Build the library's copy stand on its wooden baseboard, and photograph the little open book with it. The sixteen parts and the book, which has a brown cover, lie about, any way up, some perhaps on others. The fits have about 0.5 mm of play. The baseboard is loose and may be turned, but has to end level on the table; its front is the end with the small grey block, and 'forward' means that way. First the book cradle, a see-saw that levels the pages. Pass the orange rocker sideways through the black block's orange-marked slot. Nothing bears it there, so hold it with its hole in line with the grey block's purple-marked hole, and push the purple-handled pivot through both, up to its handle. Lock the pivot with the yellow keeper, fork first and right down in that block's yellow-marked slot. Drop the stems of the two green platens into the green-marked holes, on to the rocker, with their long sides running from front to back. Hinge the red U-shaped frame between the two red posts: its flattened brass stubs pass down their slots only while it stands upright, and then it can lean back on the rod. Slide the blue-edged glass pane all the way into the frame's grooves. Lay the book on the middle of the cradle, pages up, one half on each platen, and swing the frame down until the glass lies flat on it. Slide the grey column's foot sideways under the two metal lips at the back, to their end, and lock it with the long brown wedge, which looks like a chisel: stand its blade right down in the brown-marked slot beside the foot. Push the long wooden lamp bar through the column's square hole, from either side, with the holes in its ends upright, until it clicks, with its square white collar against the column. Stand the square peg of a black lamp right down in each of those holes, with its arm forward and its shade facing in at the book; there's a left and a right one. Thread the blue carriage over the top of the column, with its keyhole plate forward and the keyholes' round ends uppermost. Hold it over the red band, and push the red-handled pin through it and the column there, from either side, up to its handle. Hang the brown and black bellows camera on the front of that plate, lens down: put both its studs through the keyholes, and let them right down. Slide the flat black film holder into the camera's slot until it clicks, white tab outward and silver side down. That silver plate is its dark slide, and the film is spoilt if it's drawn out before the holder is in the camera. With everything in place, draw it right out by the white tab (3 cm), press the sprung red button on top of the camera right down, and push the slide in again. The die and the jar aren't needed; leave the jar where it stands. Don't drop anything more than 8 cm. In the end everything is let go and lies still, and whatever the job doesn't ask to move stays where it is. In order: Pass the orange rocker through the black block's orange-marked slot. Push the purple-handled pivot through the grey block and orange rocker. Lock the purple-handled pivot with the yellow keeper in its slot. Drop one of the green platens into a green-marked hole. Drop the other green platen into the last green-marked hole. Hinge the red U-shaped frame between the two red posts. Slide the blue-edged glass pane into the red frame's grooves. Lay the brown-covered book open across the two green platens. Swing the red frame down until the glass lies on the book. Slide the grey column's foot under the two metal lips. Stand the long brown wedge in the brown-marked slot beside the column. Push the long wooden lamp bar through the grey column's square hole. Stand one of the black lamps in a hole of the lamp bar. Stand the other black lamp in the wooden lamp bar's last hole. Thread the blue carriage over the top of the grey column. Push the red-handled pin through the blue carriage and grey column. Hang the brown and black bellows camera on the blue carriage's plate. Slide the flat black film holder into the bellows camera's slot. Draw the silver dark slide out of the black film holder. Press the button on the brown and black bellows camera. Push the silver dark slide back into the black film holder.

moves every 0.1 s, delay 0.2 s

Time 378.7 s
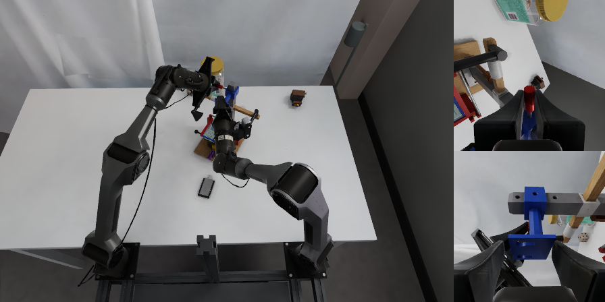C559 R501676404494500600499600500055 L496679423553568551532428562012

L508500494
L507500494
L507500495
L506500494
L506500494
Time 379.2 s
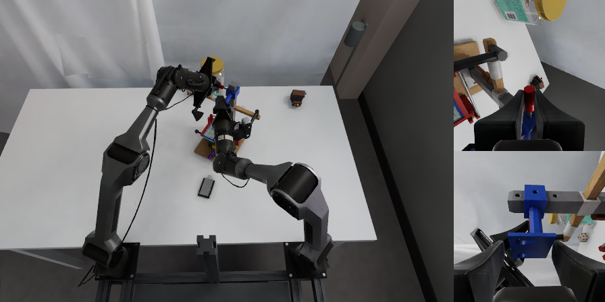C559 R501676404494500600499600500055 L496679423553567552532428561012

L507500494
L506500494
L506499494
L504500496499502500490
L502500498
L499499499500503501490
L497500501
L494500502
L494499502
L495499502
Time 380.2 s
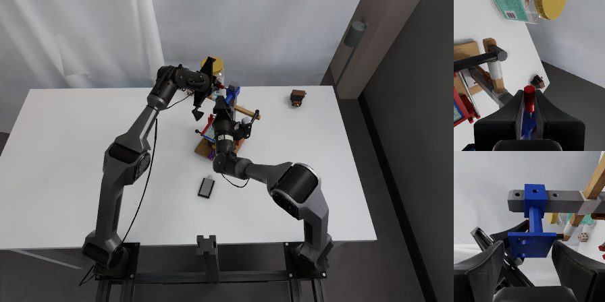C559 R501676404494500600499600500055 L497679423554567551533428561012

L495500501
L495499502
L495499502
L494499502
L494499502
L495499502
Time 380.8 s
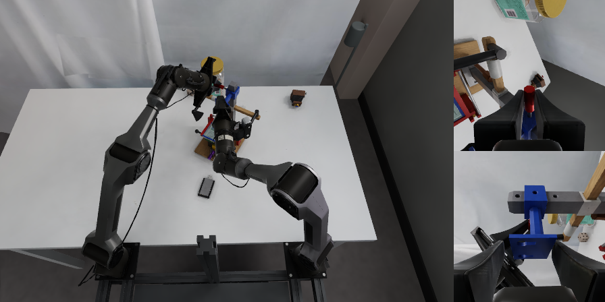C559 R501676404494500600499600500055 L497679423555567550534428561012

L495500502
L495500502
L496500502
L496500502
L496500502
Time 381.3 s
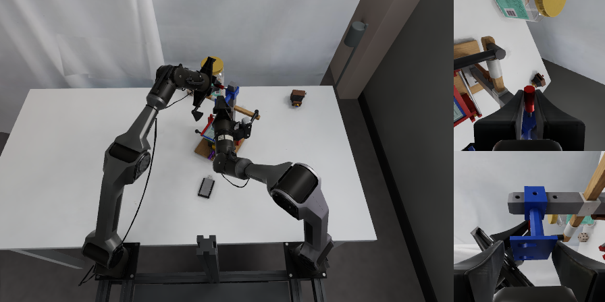C559 R501676404494500600499600500055 L497679423555567549534428561012

L497499502
L498499501
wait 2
L504498498501501500490
L508497496
L508496496
L509495495
L511494494502500499490
L513494493
L514494492
L514497492
L515500492500502500490
